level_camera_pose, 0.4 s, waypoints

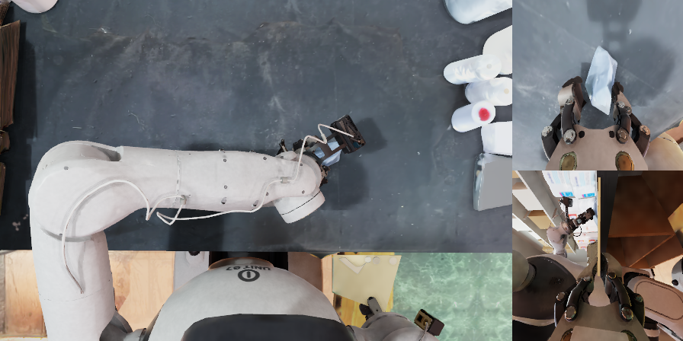R 283 859 -311, -37 4 93, 0 100 -4, 3. L 151 838 20, 35 91 22, 54 0 -84, 50. Camera 860, 2 100 -1, 100 -2 0
R571715172463504593500600496003 L538709255535591522554500416050

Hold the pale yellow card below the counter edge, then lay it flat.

R574711172462503592500600497000 L538710255534591522555500416084
